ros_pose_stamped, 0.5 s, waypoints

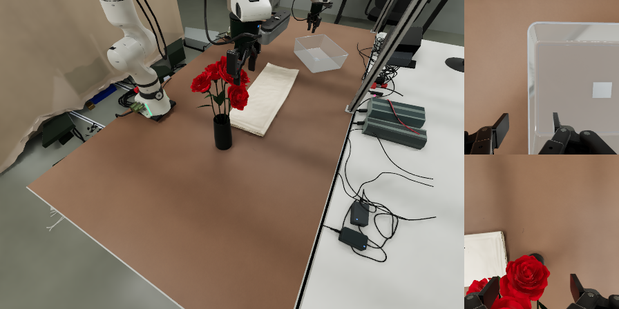R 583 -603 435, 3 -2 -100, -5 -100 2, 88. L 544 580 144, 5 -6 -100, 70 -71 7, 58. Camera 821 -1088 779, -30 50 -81, 87 49 -2
right_pose: {position: {x: 0.5834, y: -0.6026, z: 0.4347}, orientation: {x: 0.999, y: -0.027, z: 0.017, w: 0.009}}
right_gripper: {position: 0.0879}
left_pose: {position: {x: 0.5444, y: 0.5804, z: 0.1435}, orientation: {x: 0.924, y: 0.381, z: 0.012, w: 0.035}}
left_gripper: {position: 0.0578}

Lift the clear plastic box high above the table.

right_gripper: {position: 0.0885}
left_pose: {position: {x: 0.5485, y: 0.5865, z: 0.0805}, orientation: {x: 0.926, y: 0.375, z: 0.012, w: 0.034}}
left_gripper: {position: 0.0303}
